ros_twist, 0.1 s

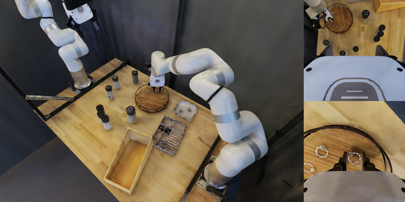R 269 35 49, -1 0 -100, 62 -78 0, 26. L 39 278 488, 6 -41 -91, -100 -7 -3, 89. Camera -386 -436 895, 50 40 -77, 62 -79 0

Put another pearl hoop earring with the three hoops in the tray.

right_twist: {linear: {x: -0.215, y: -0.172, z: 0.062}, angular: {x: -0.01, y: 0.01, z: -0.35}}
right_gripper: {position: 0.019}
left_twist: {linear: {x: 0.000, y: 0.000, z: 0.000}, angular: {x: 0.00, y: 0.00, z: 0.00}}
left_gripper: {position: 0.089}
